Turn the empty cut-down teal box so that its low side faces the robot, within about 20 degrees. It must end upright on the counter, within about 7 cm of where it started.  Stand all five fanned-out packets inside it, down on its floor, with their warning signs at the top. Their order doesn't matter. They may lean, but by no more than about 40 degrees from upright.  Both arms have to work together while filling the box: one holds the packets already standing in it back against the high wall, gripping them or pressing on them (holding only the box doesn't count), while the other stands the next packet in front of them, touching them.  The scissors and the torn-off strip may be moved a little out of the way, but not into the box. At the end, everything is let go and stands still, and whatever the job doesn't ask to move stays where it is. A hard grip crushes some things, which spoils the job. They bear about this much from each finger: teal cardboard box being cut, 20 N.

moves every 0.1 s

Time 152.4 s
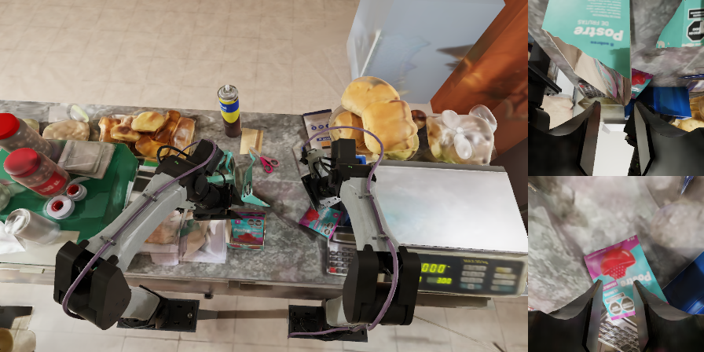C565 R542706327475593526589511545033 L489691313536593493509504600040

R510540528499535490500 L499496498502499499525
R508520520502524492500 L499498497502499499516
R507505511504514495500 L499499497502499499509
R504501506504508496500 L499502497
R502501503502505497500 L500503498
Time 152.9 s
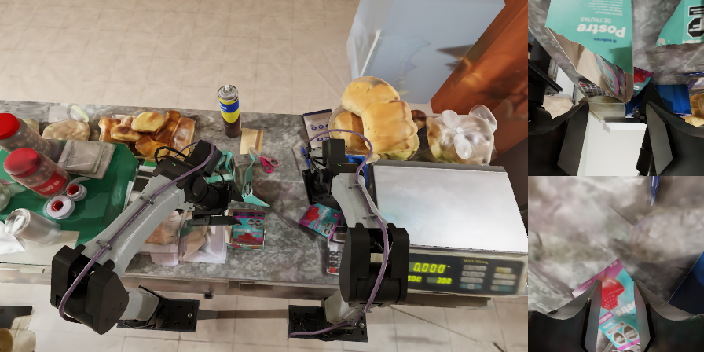C565 R543714332486594530597507525034 L488690312536593495509502600060

R502502501501504497500 L500502499
R501501500501503497500 L501502500
R501500500
L501500502
R501498501 L501500502
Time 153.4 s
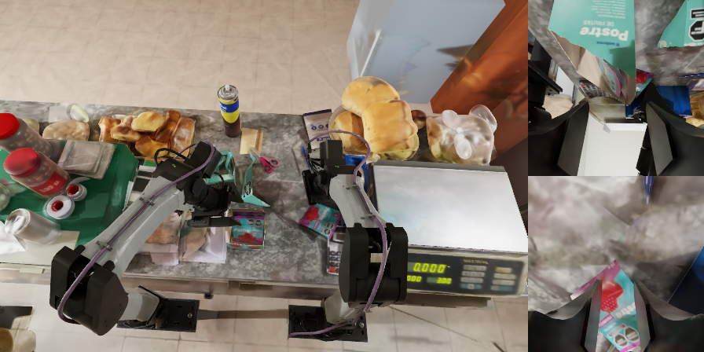C565 R544715332490595530598504521034 L488690312536593495509502600060

R500497501 L501500502
R500498500
R500498500
R500498500
R500498500
R500498500
hold
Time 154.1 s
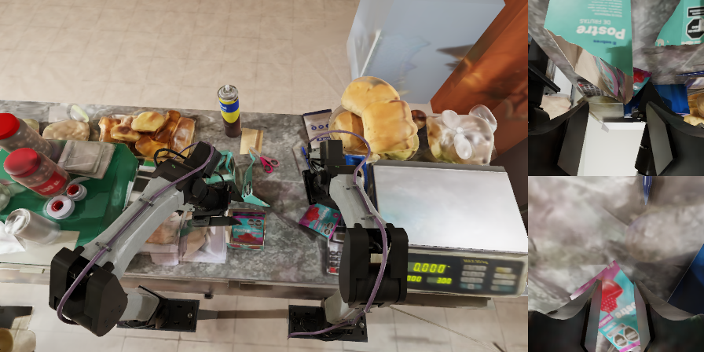C565 R544714333490595531598503521034 L488690312537593496508501600060

hold
hold
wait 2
R498506506495499499494 L501506501
R496512513490499498494 L502512503
R495516515487499498489 L502519503
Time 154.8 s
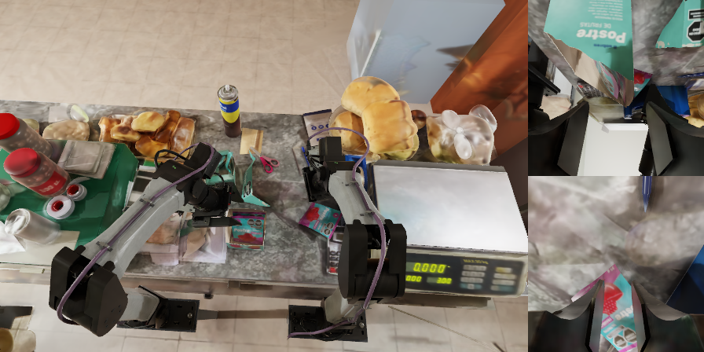C565 R543714336490595530598503522027 L488692312537593496508501600060

R496521511485499497493 L502524504
R499520499486500497489 L502525503
R501518496487500497493 L503523504
R501515495490500498495 L503517505
R501514497492500498500 L503512505
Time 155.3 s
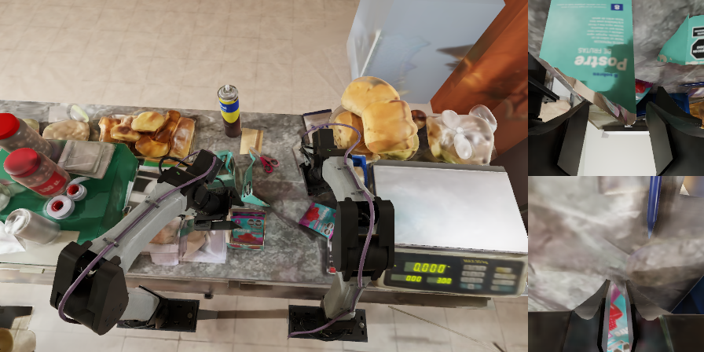C565 R542719339492598520597504523015 L488698312537593496508501600060

R501512496494500498500 L503509504
R501511497494500499500 L502508503
R501510495495500499500 L501508501498500501495
R501510493495500499500 L501508500498500502495
R502510490495500499500 L501508500497500502495
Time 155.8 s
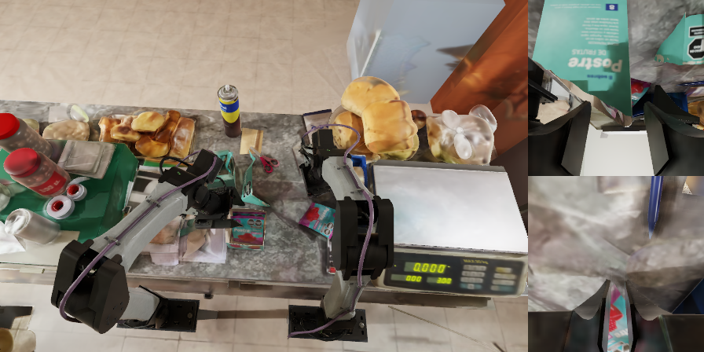C565 R542720338492598520597504523015 L489699313537593497508500600055

R503510486495500499500 L501507499498500501495
R502510485495501499500 L500504499499500501495
R501506488496502499500 L500500499500501500495
R499505488496503499500 L500499499500501500495
R498505486496504499500 L500499500500500500495
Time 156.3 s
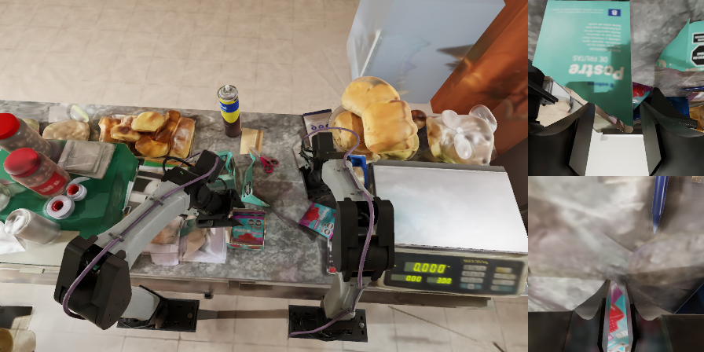C565 R542721336492598519597504522015 L489700313537593495508502600047

R496505484496506499500 L500499499500500500495
R495505483496506499500 L500499499500500500495
R496505484496506499500 L500499500500500500495
R496505486496506499500 L500499500500500500495
R498505488496505499500 L500499500500500500495
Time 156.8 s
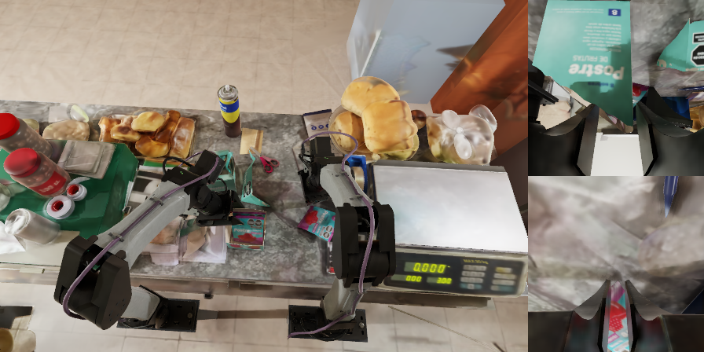C565 R541721333493598519598504517015 L489700313537593495508502600038

R498505490496504499500 L500499500500500500495
R499505491496503499500 L500499500500500500495
R499505491496503499500 L500499500500500500495
R499504495496502499500 L500500500500500500495
R499503499496502499500 L499499500500500500495
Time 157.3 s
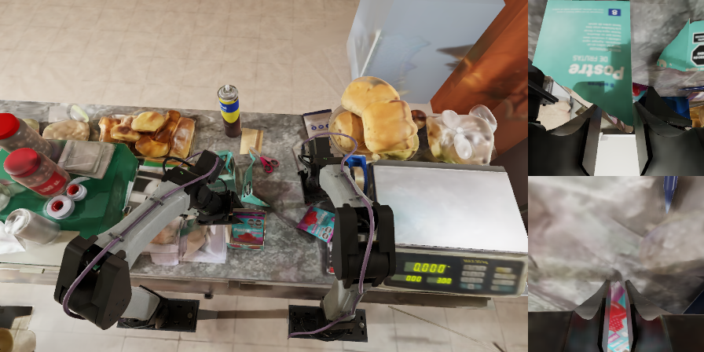C565 R540721332494598519599504515015 L489700313537593495508502600033

R497498502496501499500 L499500500500500500495
R496492504497501499500 L500499500500500500509
R488490491497499499495
R481491477497498499495
R478492462496496499495
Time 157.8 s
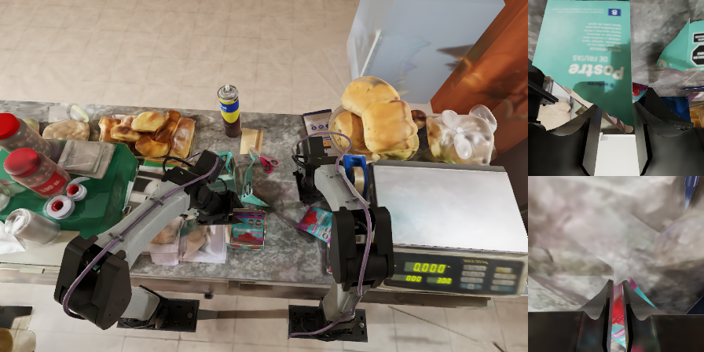C565 R536719330493598518598504518009 L489700313537593495508502600033

R480491455497496498500
R485494450498497498500
R487499446498497498500
R490503450498497498495
R492504460500497498495
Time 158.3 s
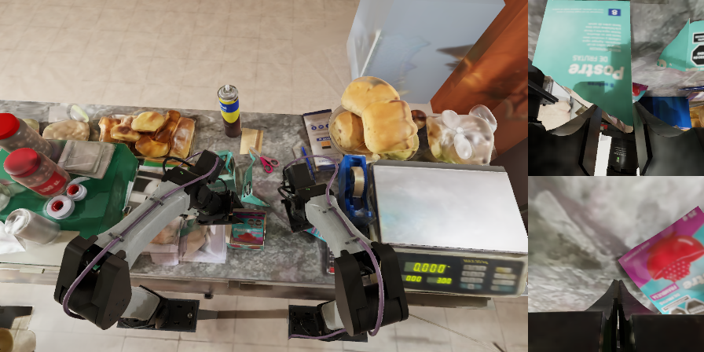C565 R529718308493599514596503526000 L489700313537593495508502600033

R498504478
R501504491
R502502502
R502502503
R502501503
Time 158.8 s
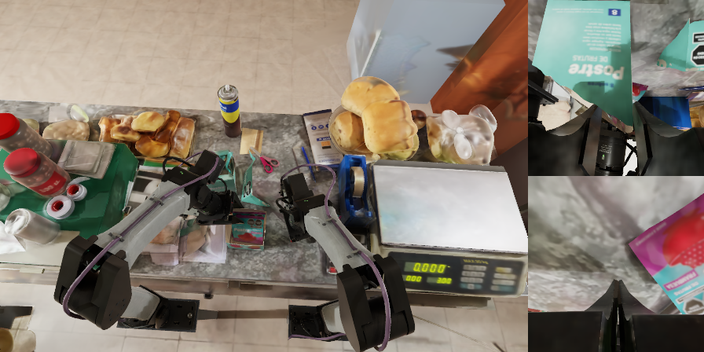C565 R529718303493599515596502527000 L489700313537593495508502600033

R502501502
R502501502
R502501502
R502501501
hold
hold
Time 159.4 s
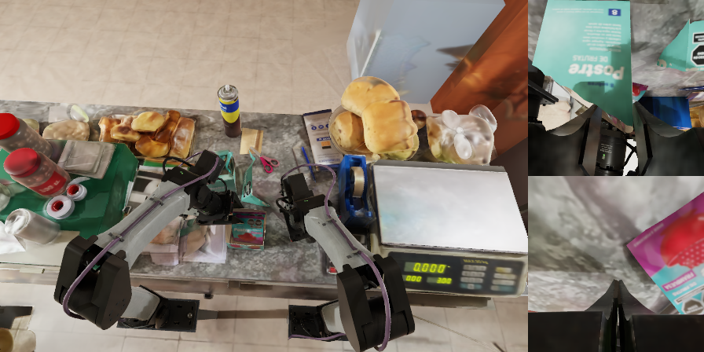C565 R529719304494599515596502527000 L489700313537593495508502600033

hold
R504505502
R507509503
R507511503
R506512502
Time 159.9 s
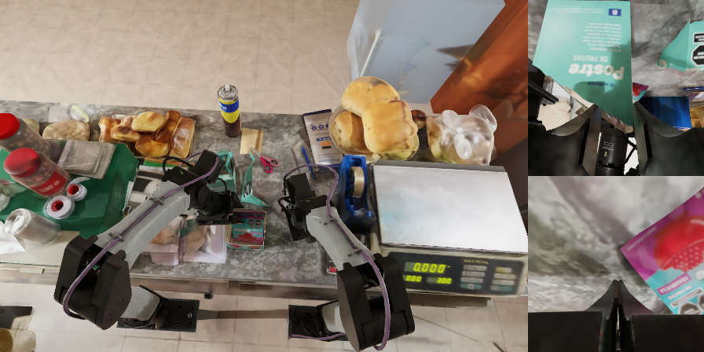C565 R530720305494598516597501525000 L489700313536593495508502600033

R504510504
R505508506
R504506508498501500500
R503504510499503500500
R501502514499509500500
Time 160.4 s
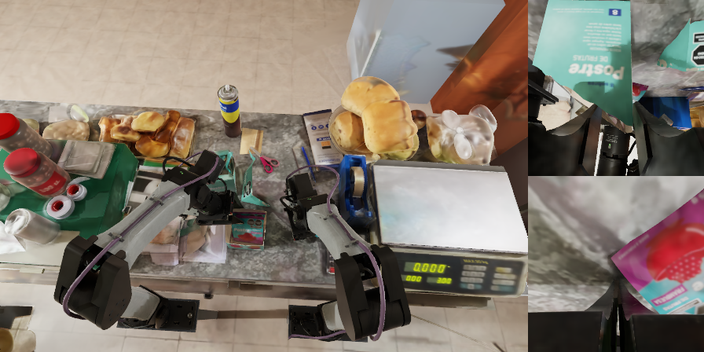C565 R532723305496599514597501523000 L489700313536593495508502600033

R499498520501515501500
R499498522501520501500
R500498522501522500500
R501499522501524500500
R502499522501525500500
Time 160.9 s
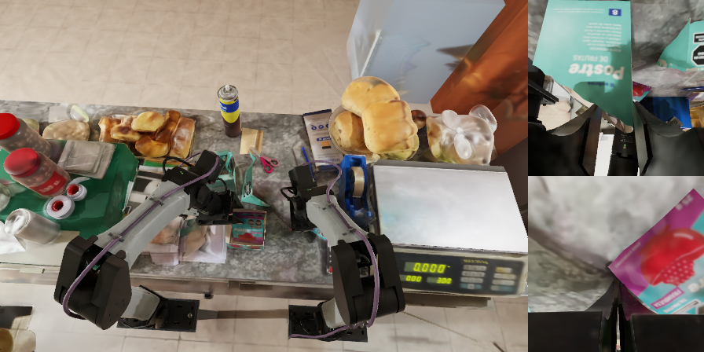C565 R532723312499599516600501499000 L489700313536593495508502600033

R503499519500523500500
R503499518500520500500
R503499513500515500500
R503499510500511499500
R503499507499507499500
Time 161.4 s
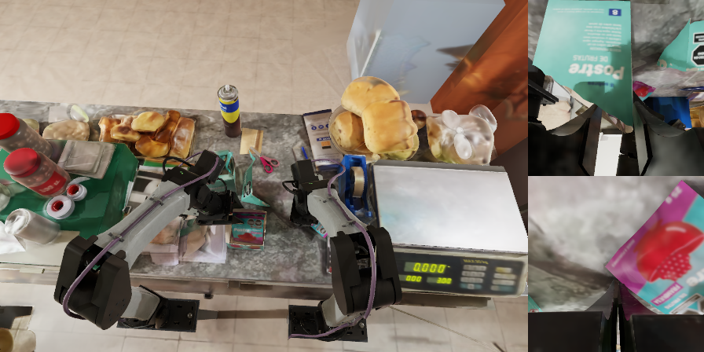C565 R532722316501599517598502479000 L489700313536593495508502600033

R503499507499504499500
R499498503
R495497499
R494487498499501499514
R494478497499501499507
